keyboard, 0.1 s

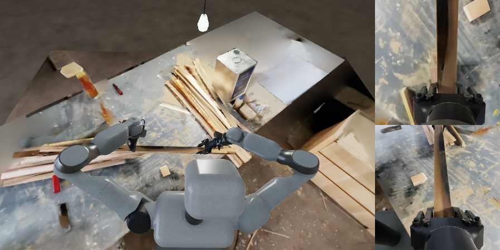R 86 1124 508, -65 76 2, 2 -1 100, 43. L -334 1121 517, -17 99 1, -2 0 -100, 43. Camera 1273, 2 85 53, 100 -2 0

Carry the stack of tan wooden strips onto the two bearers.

R> a4 q1 x43 L> a4 s5 q1 x43
